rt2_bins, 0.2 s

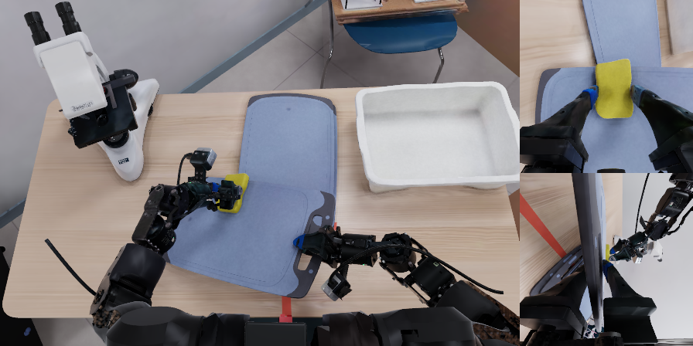R 213 -29 140, 21 89 -41, 16 38 91, 7. L 358 121 85, 40 -48 -78, -28 -87 40, 51. Camera -3 1 994, 40 5 -91, -1 -100 -6

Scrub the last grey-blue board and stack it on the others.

0 128 128 128 128 128 128 255 120 108 138 127 123 119 228
